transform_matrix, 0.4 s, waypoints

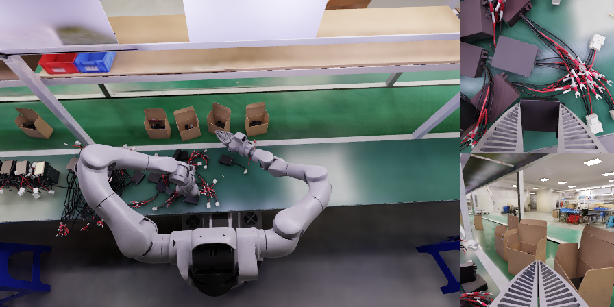R 667 -2 148, 65 74 -16, 75 -66 0, 0. L 343 146 38, 7 -2 -100, -25 -97 0, 57. Camera -139 -45 1310, 50 -2 -87, -4 -100 0
right matrix: 0.103 0.752 0.651 0.667 0.119 -0.659 0.743 -0.002 0.988 0.001 -0.157 0.148; gripper: 0.000
left matrix: 0.967 -0.248 0.066 0.343 -0.247 -0.969 -0.017 0.146 0.069 0.000 -0.998 0.038; gripper: 0.057

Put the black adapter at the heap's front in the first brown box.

right matrix: 0.110 0.746 0.657 0.667 0.123 -0.666 0.736 -0.002 0.986 0.000 -0.165 0.148
left matrix: 0.963 -0.260 0.067 0.343 -0.260 -0.966 -0.017 0.145 0.069 -0.001 -0.998 0.037; gripper: 0.076
